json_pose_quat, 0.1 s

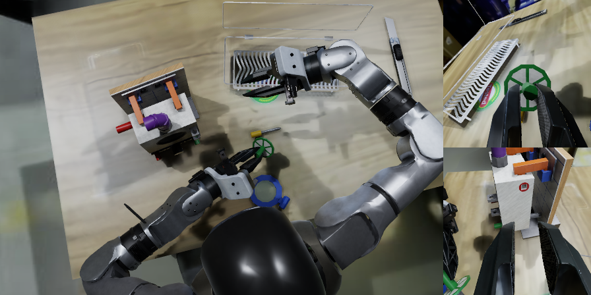R 287 -131 184, 28 90 -35, 95 -30 -1, 18. L 182 -105 91, 16 -96 -24, -89 -3 -46, 11. Camera 100 19 931, 15 -8 -99, -46 -89 0
{"right": {"position": [0.287, -0.131, 0.184], "rotation": [0.342, -0.665, -0.481, -0.458], "gripper": 0.018}, "left": {"position": [0.182, -0.105, 0.091], "rotation": [0.273, 0.459, -0.640, 0.553], "gripper": 0.011}}

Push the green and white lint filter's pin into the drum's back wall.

{"right": {"rotation": [0.342, -0.665, -0.481, -0.457]}, "left": {"position": [0.184, -0.087, 0.099], "rotation": [0.239, 0.445, -0.645, 0.574], "gripper": 0.000}}
